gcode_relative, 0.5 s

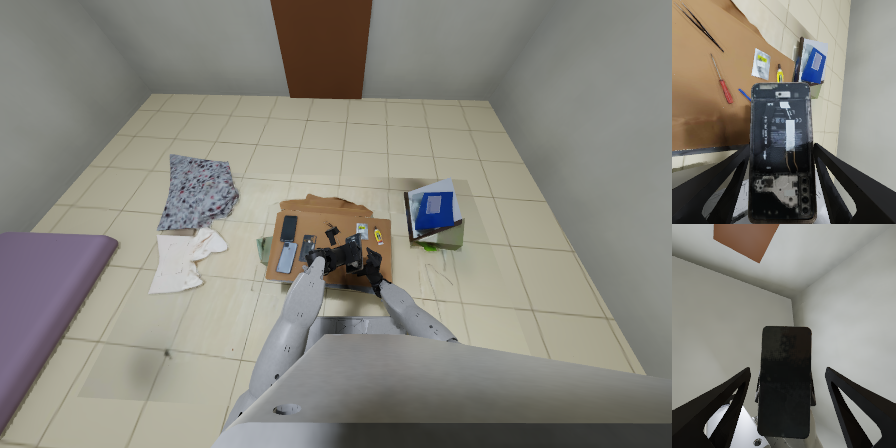R 415 -32 213, 58 53 62, -6 78 -62, 88. L 400 3 262, 41 -55 -73, 6 -78 62, 74. Base. Camera 160 61 957, 47 0 -88, 0 -100 0

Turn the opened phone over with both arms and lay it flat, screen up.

T1 G91 G1 X1.7 Y1.7 Z1.7 A-1.2 B-0.5 C0.8 S89.9
T2 G91 G1 X2.5 Y3.0 Z3.0 A0.4 B-0.3 C0.8 S33.6
